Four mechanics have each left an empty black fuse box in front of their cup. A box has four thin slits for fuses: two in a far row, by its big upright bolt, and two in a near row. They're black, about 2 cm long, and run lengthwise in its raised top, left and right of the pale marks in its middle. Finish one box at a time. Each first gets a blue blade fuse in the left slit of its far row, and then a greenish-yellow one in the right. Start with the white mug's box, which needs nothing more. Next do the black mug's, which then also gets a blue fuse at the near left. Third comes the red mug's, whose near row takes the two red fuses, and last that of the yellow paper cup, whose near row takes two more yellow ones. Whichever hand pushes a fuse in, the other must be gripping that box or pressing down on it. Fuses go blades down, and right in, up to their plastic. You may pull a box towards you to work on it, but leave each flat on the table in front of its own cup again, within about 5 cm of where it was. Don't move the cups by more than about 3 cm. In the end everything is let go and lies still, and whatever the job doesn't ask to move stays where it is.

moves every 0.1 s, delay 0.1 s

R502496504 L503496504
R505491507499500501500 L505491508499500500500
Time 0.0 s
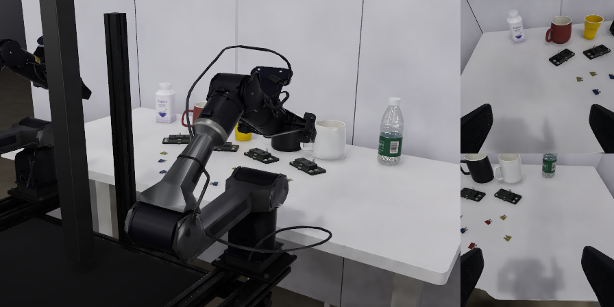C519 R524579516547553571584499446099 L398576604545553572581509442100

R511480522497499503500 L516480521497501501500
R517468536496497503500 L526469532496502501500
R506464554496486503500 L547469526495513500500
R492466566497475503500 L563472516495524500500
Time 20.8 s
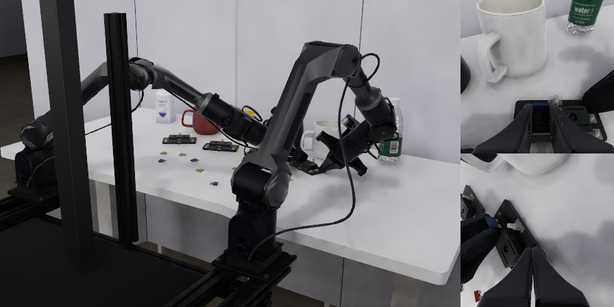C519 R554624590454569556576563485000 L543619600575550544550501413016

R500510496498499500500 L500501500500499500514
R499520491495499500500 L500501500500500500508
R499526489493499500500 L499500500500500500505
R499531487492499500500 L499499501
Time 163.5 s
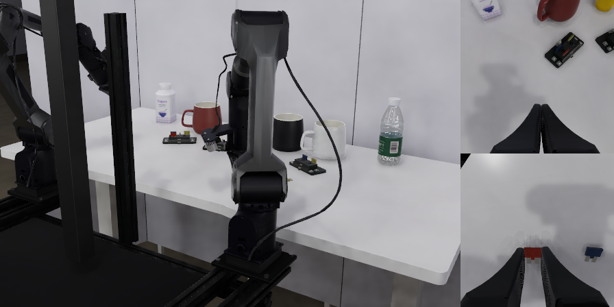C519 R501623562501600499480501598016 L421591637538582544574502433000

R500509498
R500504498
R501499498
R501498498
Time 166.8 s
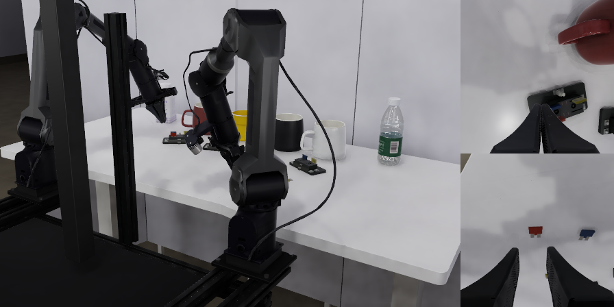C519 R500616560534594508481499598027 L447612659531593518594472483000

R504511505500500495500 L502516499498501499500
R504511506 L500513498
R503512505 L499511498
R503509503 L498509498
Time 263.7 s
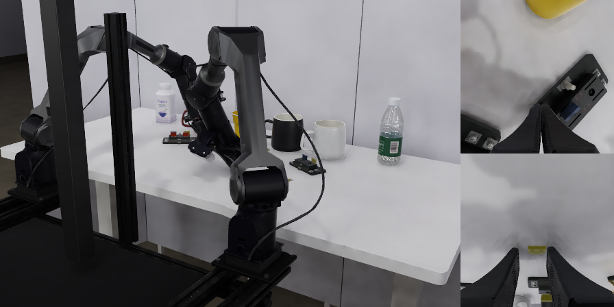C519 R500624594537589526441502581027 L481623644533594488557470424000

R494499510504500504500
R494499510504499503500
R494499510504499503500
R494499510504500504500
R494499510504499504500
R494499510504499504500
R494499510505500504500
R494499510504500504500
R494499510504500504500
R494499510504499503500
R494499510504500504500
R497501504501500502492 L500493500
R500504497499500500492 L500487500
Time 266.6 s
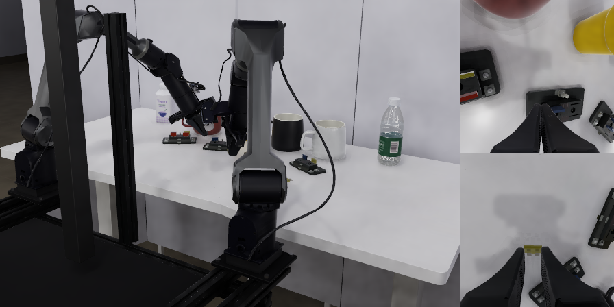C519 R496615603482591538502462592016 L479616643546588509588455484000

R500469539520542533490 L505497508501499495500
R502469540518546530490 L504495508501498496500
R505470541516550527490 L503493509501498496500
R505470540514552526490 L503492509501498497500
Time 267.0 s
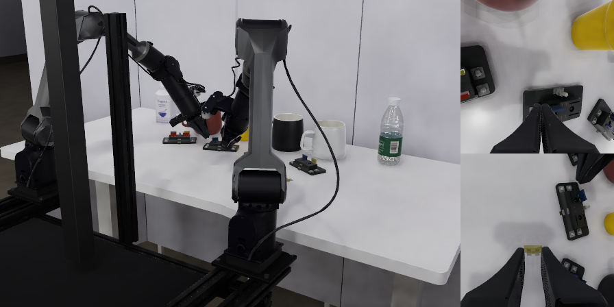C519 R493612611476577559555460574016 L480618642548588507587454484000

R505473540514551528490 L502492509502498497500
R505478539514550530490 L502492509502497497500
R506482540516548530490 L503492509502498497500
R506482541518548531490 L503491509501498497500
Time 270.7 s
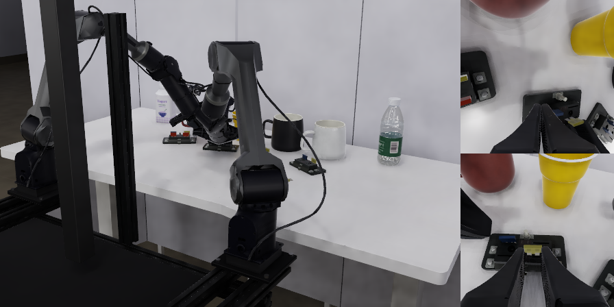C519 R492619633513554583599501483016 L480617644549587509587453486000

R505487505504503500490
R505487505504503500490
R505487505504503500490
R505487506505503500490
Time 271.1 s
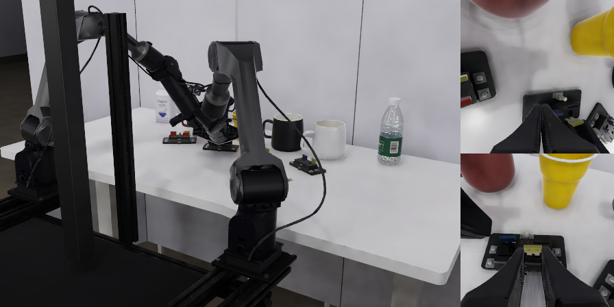C519 R492619633513554583599501484016 L480617644549587509587452485000

R505486506505503500490
R505487505504503500490
R505487505504503500490
R505487505504503500490
R505487506505503500490
R505487506505503500490 L500503501
R505487505504503501490 L501508502
R505487505504503500490 L501511503
R505487505504503500490 L501510503
R505487505505503501490 L500508502
R505487506505503500490 L499505501
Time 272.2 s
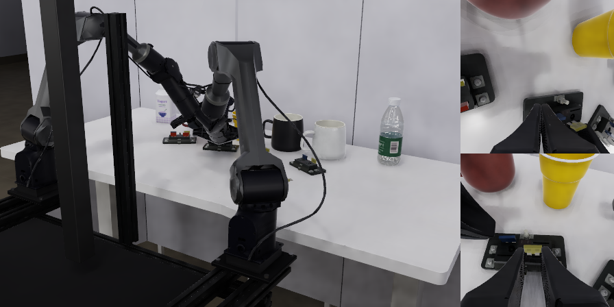C519 R492619633513554583599501484016 L480619644549587509587452485000

R505487505504503500490 L499504501
R505487505504503500490 L499504501
R505487505504503500490 L499504501
R505487505504503500490 L499504500
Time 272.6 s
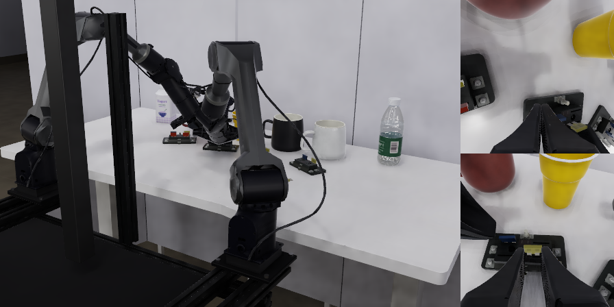C519 R492619633513554583599501484016 L480619644550586509586452485000

R505487506505503500490 L499504500
R505487506505503500490 L499503500
R505487505504503501490 L499503500
R505487505504503500490 L499503500
R505487505504503500490 L499503500
R505487505505503500490 L499502500
R505487506505503500490 L499502500
R505487505504503501490 L499502500
R505487505504503500490 L499502500
R505487506504503500490 L499502500
R505487505505503500490 L499502500
R505486506505503500490
R505487505504503501490
R505487505504503500490
R505487505504503500490 L500504499499499501500
R505487506505503500490 L500507499
R505487506505503500490 L500508499
R505487505504503501490 L500508499499500501500
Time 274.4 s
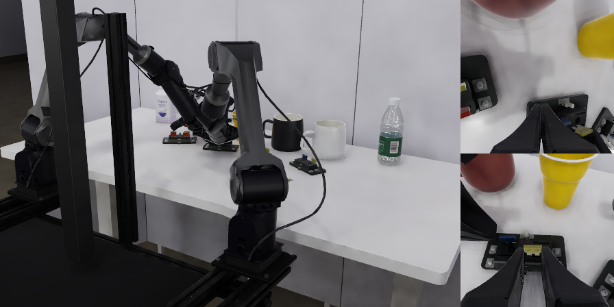C519 R492619633513554583599501484016 L480621645549587509587453486000

R505487505504503500490 L500507499
R505487505504503500490 L500506499
R505487506505503501490 L499506498499500502500
R505487506505503500490 L497508497
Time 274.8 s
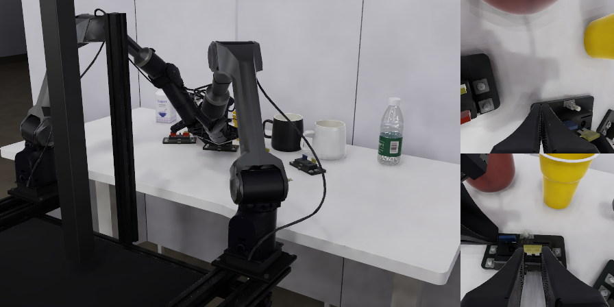C519 R492619633513554583599501484016 L480623644548587508587453486000

R505487505504503501490 L495513495497500504500
R505487505504503500490 L493518492496501505500
R505487505504503500490 L491522491496502506500
R505487506505503500490 L490525489495502507500
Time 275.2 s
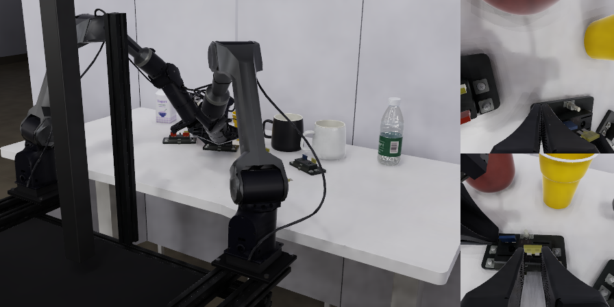C519 R492619633513554583599501484016 L480623645548587508587453487000

R505487506505503500490 L490524489495502507500
R505487505504503500490 L490524489495502506500
R505487505504503500490 L495513494497501504500
R505487505504503500490 L500502498499500501500
R505487506505503500490 L499504498
R505486506505503500490 L498505497
R505487505504503501490 L498505497
R505487505504503500490 L498505497
R505487506505503500490 L498505497
R505487505505503501490 L498506497
R505486506505503501490 L498505497
R505487505504503500490 L498505497
R505487505504503500490 L498505497
R505487505504503500490 L498505497
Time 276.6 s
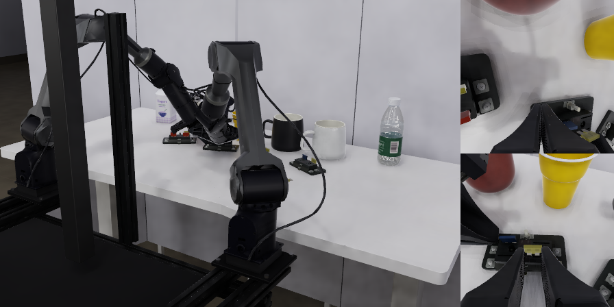C519 R492619633513554583599501484016 L480623645548587508587453487000

R505487506504503500490 L498505497
R505487506504503500490 L499505497
R505487506505503500490 L499505498
R505487506505503500490 L498505498
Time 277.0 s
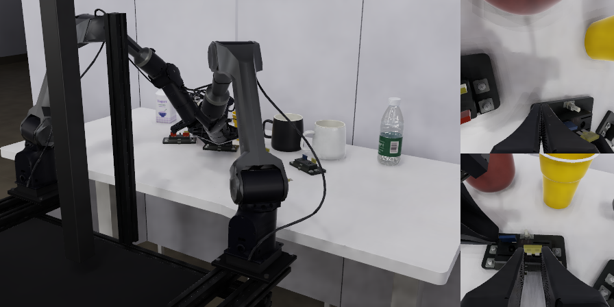C519 R492619633513554583599501484016 L480623645548587508587453488000

R505487505505503501490 L498504498
R505487505504503500490 L499504498
R506487506504503500490 L499504498
R506485506504503500490 L499502499500501501500
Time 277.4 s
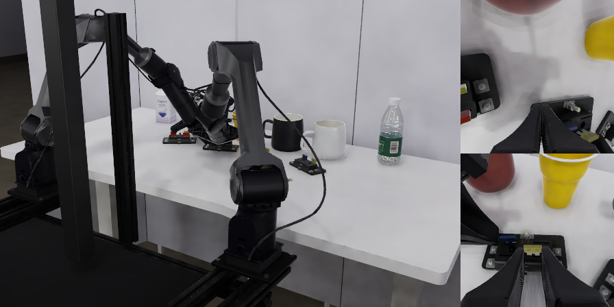C519 R492619633513554583599501484016 L480623645548587508587453488000

R505484506505503500490 L500500500500500500500
R505484506505503500490
R505484506505503500490
R505484505505503501490
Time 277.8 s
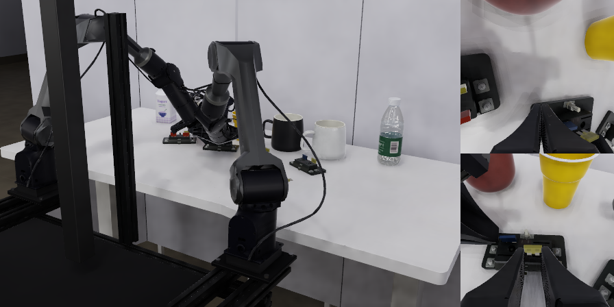C519 R492619633513554583599501484016 L480623645548587508587453488000

R506484505505503501490
R505484506505503501490
R506484505504503500490
R505484505504503500490
R505484506505503500490
R505484506505503501490
R506484506505503501490
R506484506505503500490
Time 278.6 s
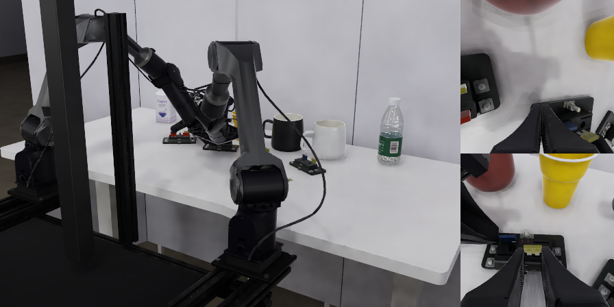C519 R492619633514554583599501483016 L480623645548587508587453488000

R505484506505503500490
R506484506505503500490
R505484506505503501490
R505484506505503501490
R505484506505503501490
R505484506505503500490
R506484506505503500490
R505484506505502500490
R505484506505503501490
R505484506505503501490
R505484506505503500490
R506484506505503500490
R505484506505503500490
R505484506505503501490
R506484506505503501490
R505484506505503501490
R505484506505503500490
R505484506505503500490
R505484506505502500490
R506484506505503501490
R506484506505503501490
R505484506505503500490
R505484506505503500490
R506484506505502500490
R505484506505503501490
R505484506505503501490
R506484506505503500490
R506484506505503500490
R505484506505503500490
R505484506505503501490
R506484506505503501490
R506484506505503501490
R506484506505503500490
R505484506505503500490
R506484506505503500490
R506484506505503500490
R505484506505503501490
R505484506505503501490
R506484506505503500490
R505484506505503500490
R506484506505503500490
R506484506505503501490
R505484506505503501490
R506484506505503500490
R506480505506504499490
R506475503507506499490
R506470502508510498490
R506465501509514496490
R508466503508513496490
R509467506508511497490
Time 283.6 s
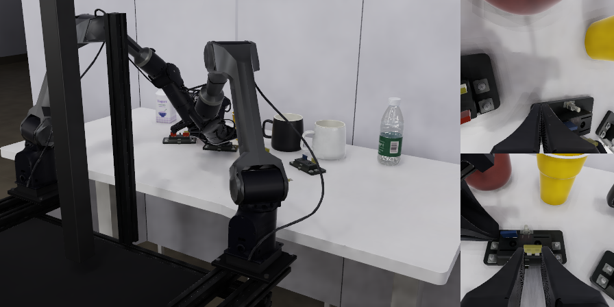C519 R491618631522554581597498476016 L480623645548587508587453488000

R511472511509506499490
R511477514510503500490
R510481514510501500490
R510485514510500500490
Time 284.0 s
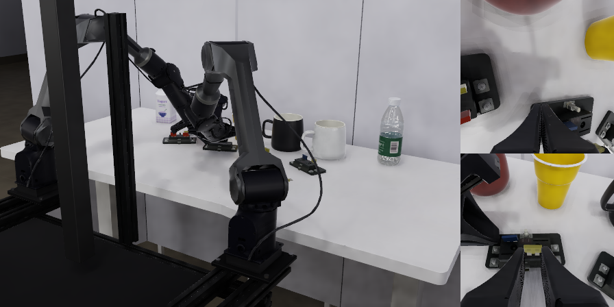C519 R491617632522551583597498476016 L480623645548587508587453488000

R510485511508501500490
R509484508507502500490
R509483507506502500490
R509482507506503500490
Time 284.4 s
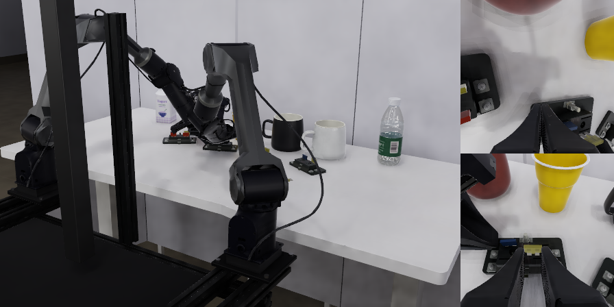C519 R491618633520550584597498478016 L480623645548587508587453488000

R508482507506503500490
R508482507506503500490
R509482507506503500490
R509482507506503500490
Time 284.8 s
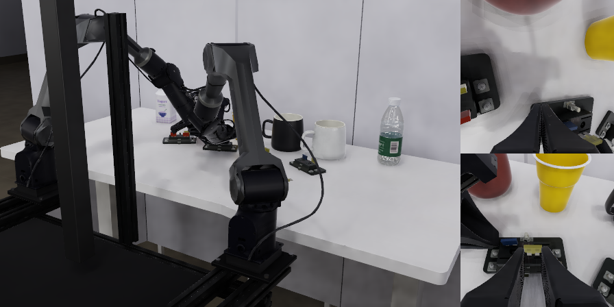C519 R491618633520550584598498478016 L480623645548587508587453488000

R509482507506503500490
R508482507506504500490
R508482507506504500490
R509482507506503500490
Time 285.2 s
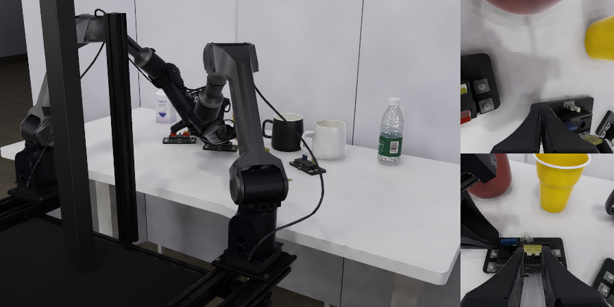C519 R491618633520550584598499478016 L480623645548587508587453488000

R510481507506504500490
R500500500500500500490
hold
R503497501
R504494502
R504494503
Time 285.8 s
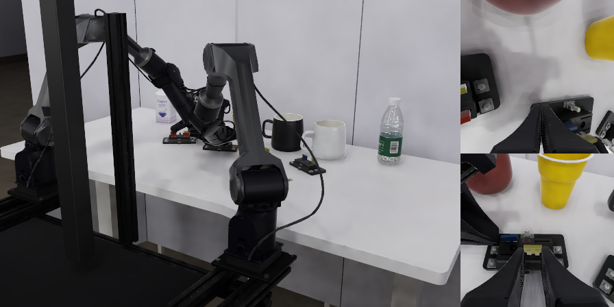C519 R491619633519551584598499479016 L480623645548587508587453488000

R506480502
R508464501
R511451501502502500490
R514438502505503500490
R515436505506504500490
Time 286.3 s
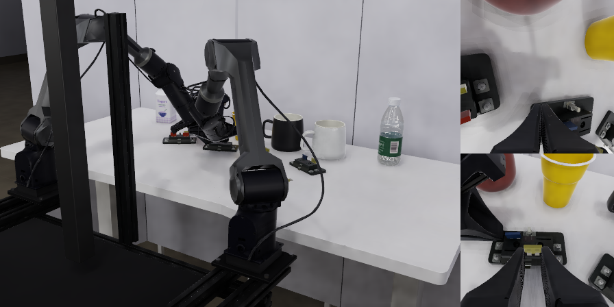C519 R491614631517555582598497482016 L480623645548587508587453488000

R515438506507504500490
R513449507507504501490
R512458507507504501490
R511466507507504501490
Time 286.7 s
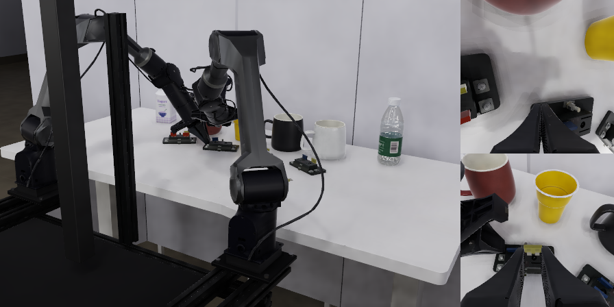C519 R492605631517554582598497482016 L480623645548587508587453488000

R510470507507504501490
R510470507507504500490
R510471507507504500490
R509470507507504501490
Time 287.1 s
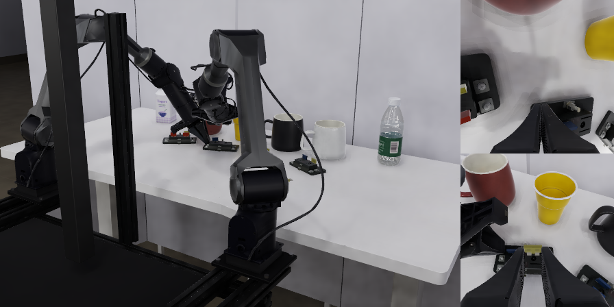C519 R492605631517555582598497482016 L480623645548587508587453488000

R510470507507504501490
R509470507507504501490
R509470507507504501490
R509471507507504501490
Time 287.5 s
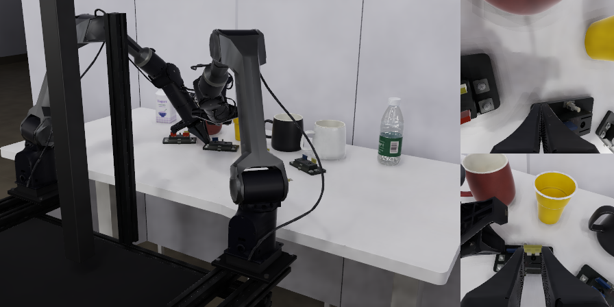C519 R492604630517555582598497482016 L480623645548587508587453488000

R509472507507504501490
R509474508507504501490
R509475508507504501490
R509475508507504501490
R509475508507504500490
R509475507507504500490
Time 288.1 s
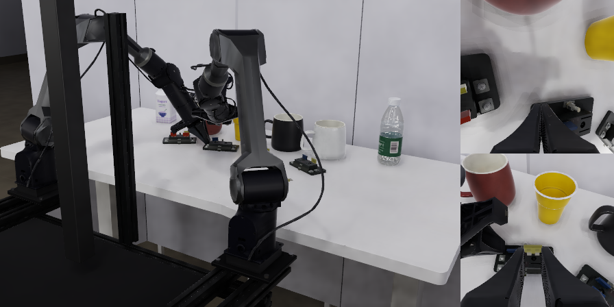C519 R492604631517555582598498482016 L480623645548587508587453488000

R509475507507504500490
R510475507507504500490
R510476507507504500490
R510476507507504500490
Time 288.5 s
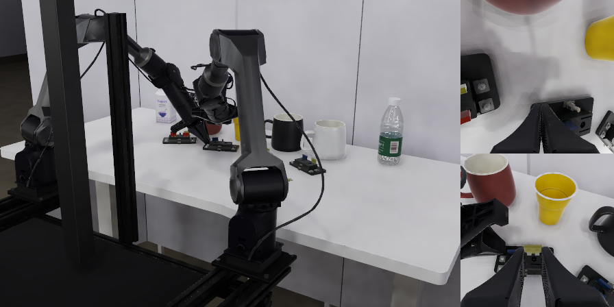C519 R492604631517554582598498482016 L480623645548587508587453488000

R510476507506504500490
R510477506506504500490
R510477506506504500490
R509477506506504500490
R510477506506504500490
R510477506506504500490
R510477506506505500490
R509477506506504500490
R510477506506504500490
R511477506506505500490
R500500500500500500490
hold
R502497501
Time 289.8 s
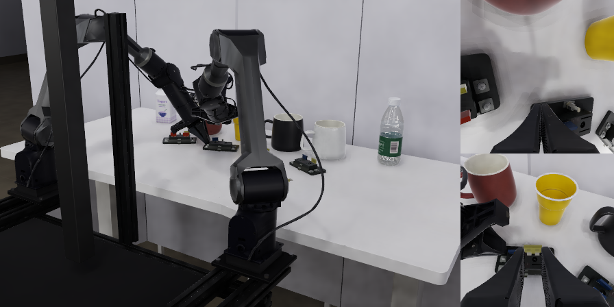C519 R491606630515556582599498483016 L480623645548587508587453488000

R505490503503502500490
R507486504504503499490
R506486504504503499490
R506485504504503499490
R506486504504503499490
R507486504504503499490
R507486504504503499490
R506486504504503499490
R506486504504503499490
R507486504504503499490
R507486504504503499490
R506486504504503499490
R506486504504503499490
R507486504504503499490
R507486504504503499490
R506486504504503499490
R506486504504503499490
R507486504504503499490
R506486504504503499490
R506486504504503499490
R506486504504503499490
R507486504504503499490
R506486504504503499490
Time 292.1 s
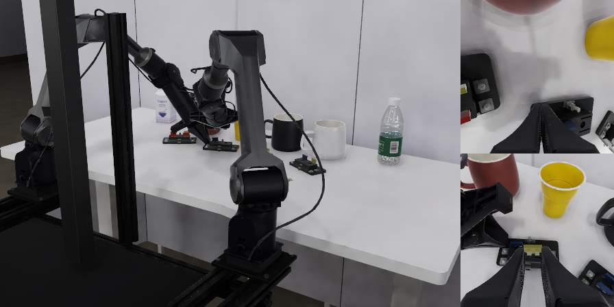C519 R491607630515557581599498484016 L480623645548587508587453488000

R505487504504503500490
R505487504503502500490
R504487504503502500490
R504487504503502500490
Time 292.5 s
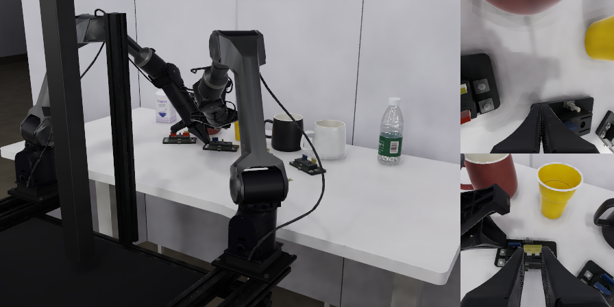C519 R491607630515557581599497483016 L480623645548587508587453488000

R504487504503502500490
R504487504504502500490
R504487504504502500490
R504487504504502500490
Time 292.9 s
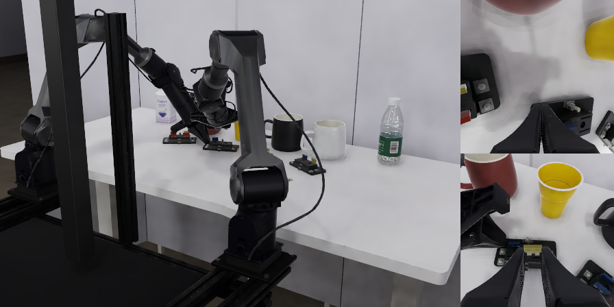C519 R491607630515556581599497484016 L480623645548587508587453488000

R504487504503502500490
R504487504503502500490
R504488504503502500490
R504487504503502500490
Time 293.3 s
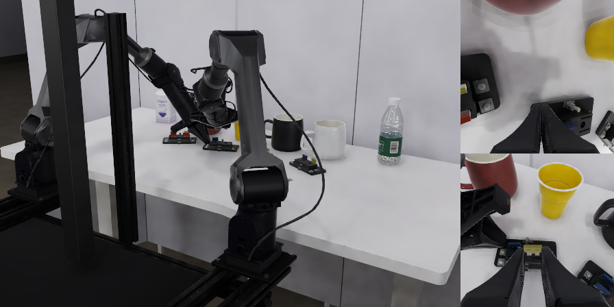C519 R491607630515557581599497484016 L480623645548587508587453488000

R504487504504502501490
R505488505504503500490
R507491507505504500490
R510494509507505500490
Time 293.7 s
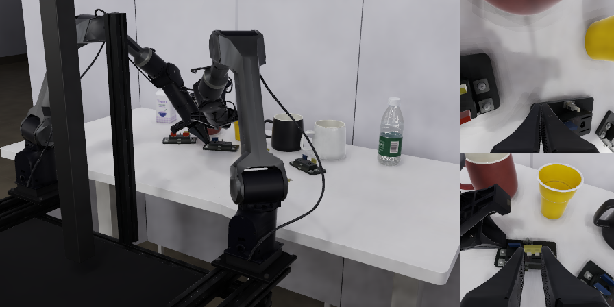C519 R491607630516556581599497483016 L480623645548587508587453488000

R511497511509505500490
R510499512510504500490
R510500511510503501490
R508499508508503501490
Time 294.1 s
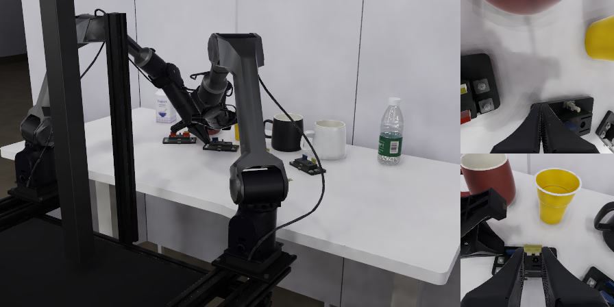C519 R492609633517550585598499481016 L480623645548587508587453488000

R508496506506503500490
R508493504504503500490
R508492504503502499490
R508492503503502499490
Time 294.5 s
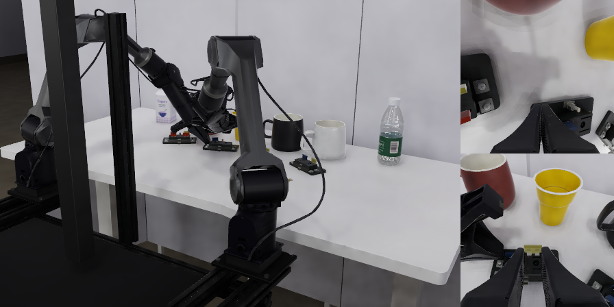C519 R492610633517548586598500481016 L480623645548587508587453488000

R507492503503502499490
R507492503503502500490
R507492503503503500490
R507492503503503500490
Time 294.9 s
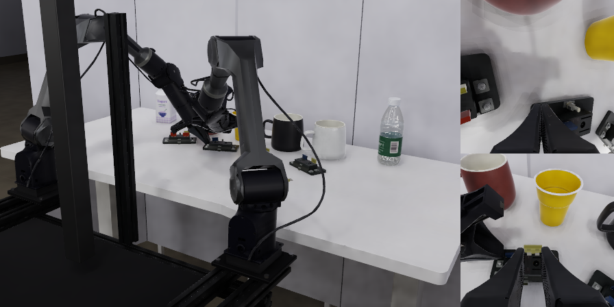C519 R492610633517548586598500481016 L480623645548587508587453488000

R508493503503502499490
R508493503503503500490
R508493503503503500490
R508493503503503500490
R508493503503503499490
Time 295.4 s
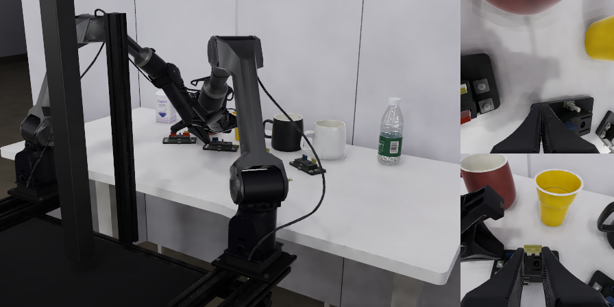C519 R492610633517548586598500481016 L480623645548587508587453488000

R508492503503503499490
R509500504503503499490
R510508505504504499490
R511511506504504499490
R512510507504503499490
